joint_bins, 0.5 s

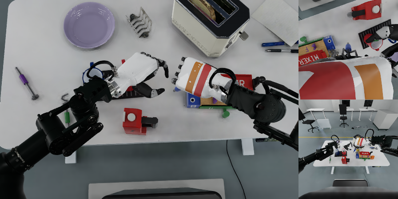R joints 83 -45 10 104 -112 21 2, 417 -72 294, 12 19 -98, 30 93 21, 4, tips -49 116 192, -56 145 211, -55 106 159, -75 108 152, -96 111 146. L joints -54 24 -31 -88 87 -10 12, 433 -17 266, -25 -85 -46, 93 -34 13, 31, tips 34 110 189, 39 174 197, 42 129 142, 58 138 132, 77 146 123. Camera 166 35 1075, 26 -1 -97, -3 -100 0

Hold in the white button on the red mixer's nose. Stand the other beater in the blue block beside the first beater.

121 139 114 107 127 141 126 0 128 128 128 128 128 128 128 128 128 128 128 128 128 128 128 131 157 125 134 135 125 98 73 128 128 128 128 128 128 128 128 128 128 128 128 128 128 128
